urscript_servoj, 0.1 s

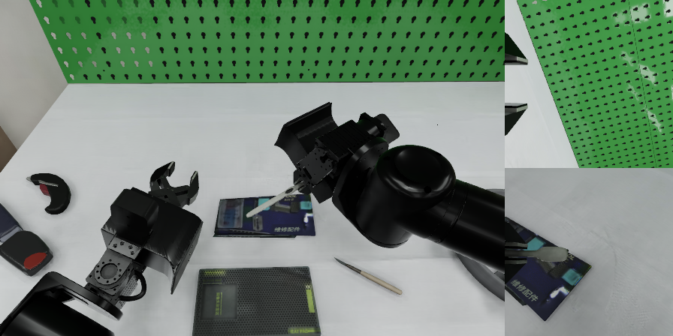R joints -45 -30 67 -99 -134 -26 -68, 534 -82 133, 43 16 -89, -73 -51 -45, 9. L joints 7 23 -18 -98 4 -9 5, 510 143 183, 94 -33 5, -30 -91 -27, 38. Camera 131 26 580, 70 -2 -71, -2 -100 1
servoj([-0.7801, -0.5231, 1.1734, -1.7293, -2.3364, -0.4552, -1.1871]) # right
rq_move(234) # right
servoj([0.1185, 0.3960, -0.3150, -1.7139, 0.0757, -0.1526, 0.0849]) # left
rq_move(166) # left

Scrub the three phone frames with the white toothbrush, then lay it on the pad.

servoj([-0.7371, -0.6023, 1.1549, -1.8462, -2.3251, -0.4443, -1.1214]) # right
rq_move(255) # right
servoj([0.1550, 0.4516, -0.3478, -1.7980, 0.0336, -0.0991, 0.0446]) # left
rq_move(172) # left
